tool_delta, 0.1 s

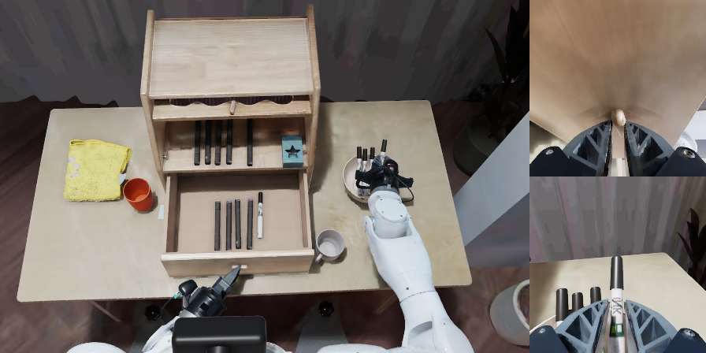R 347 1164 639, 12 39 91, 99 0 -13, 13. L -41 1183 331, 61 11 79, 17 -99 1, 11. Camera 1272, 2 89 45, 100 -2 0

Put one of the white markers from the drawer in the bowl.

R482500512500500500487 L500500500500500500489
